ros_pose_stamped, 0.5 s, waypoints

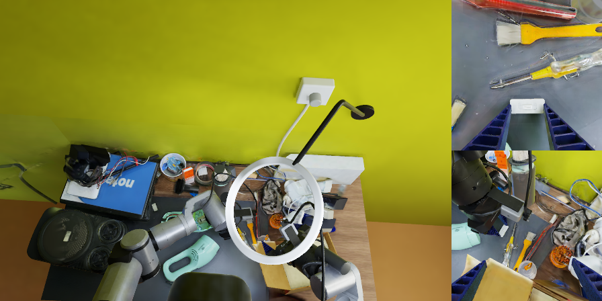R 349 -215 211, 59 49 -64, 64 -77 0, 103. L 406 -60 25, 6 -24 -97, -97 -25 0, 41. Camera 67 -38 1340, 46 1 -89, 6 -100 2
right_pose: {position: {x: 0.3491, y: -0.2153, z: 0.2109}, orientation: {x: -0.851, y: -0.307, z: -0.400, w: 0.145}}
right_gripper: {position: 0.1034}
left_pose: {position: {x: 0.4057, y: -0.0601, z: 0.0248}, orientation: {x: 0.785, y: -0.607, z: 0.099, w: 0.078}}
left_gripper: {position: 0.0414}

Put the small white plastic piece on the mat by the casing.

right_pose: {position: {x: 0.3493, y: -0.2153, z: 0.2110}, orientation: {x: -0.851, y: -0.308, z: -0.400, w: 0.145}}
left_pose: {position: {x: 0.4050, y: -0.0601, z: 0.0155}, orientation: {x: 0.783, y: -0.609, z: 0.097, w: 0.077}}
left_gripper: {position: 0.0551}
